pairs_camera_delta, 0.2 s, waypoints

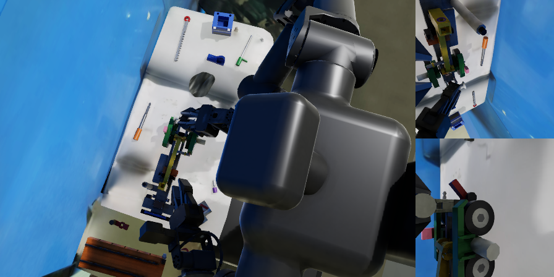R -68 -57 1100, -74 -8 67, -29 94 -20, 24. L -73 131 984, -20 -73 65, 53 -64 -56, 27. Camera 1150, 0 -19 -98

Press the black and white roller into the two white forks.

R: position x=-1 y=+0 z=+4 rotation rx=+0.1 ry=-0.1 rz=+0.0 grip=-24 | L: grip=+2
